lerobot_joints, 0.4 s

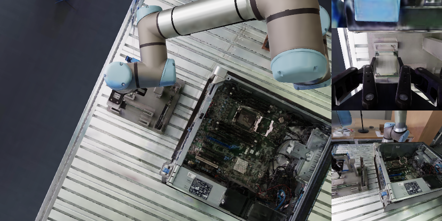R joints 29 -67 102 -125 -90 121, 399 -449 79, 0 0 -100, 2 100 0, 41. Camera 481 -278 1494, -4 -2 -100, -40 92 0
{"j1.pos": 28.9, "j2.pos": -66.7, "j3.pos": 101.6, "j4.pos": -125.0, "j5.pos": -90.4, "j6.pos": 120.7, "grip.pos": 47}

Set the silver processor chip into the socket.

{"j1.pos": 29.2, "j2.pos": -69.9, "j3.pos": 100.1, "j4.pos": -120.2, "j5.pos": -90.4, "j6.pos": 121.1, "grip.pos": 30}
